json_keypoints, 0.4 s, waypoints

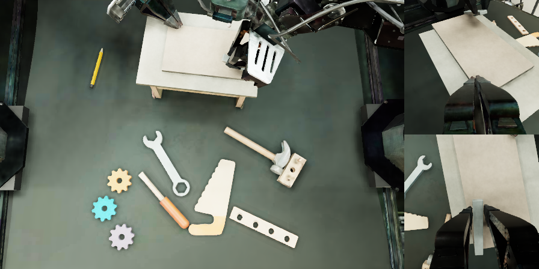R 133 -68 189, 8 50 -86, 96 -26 -6, 14. L 226 34 154, -55 -74 -38, -80 59 0, 0. Camera -113 -10 711, 20 -1 -98, -1 -100 1
{"right": {"points": [123.8, -128.1, 292.7, 116.7, -63.6, 190.3, 149.6, -72.5, 188.1]}, "left": {"points": [291.8, 123.7, 199.3, 217.7, 40.3, 154.1, 233.8, 28.4, 154.0]}}

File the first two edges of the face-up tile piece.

{"right": {"points": [165.9, -134.0, 289.4, 166.3, -70.6, 187.1, 185.6, -75.6, 186.0]}, "left": {"points": [289.5, 123.8, 194.7, 215.4, 40.4, 149.2, 231.6, 28.6, 148.9]}}
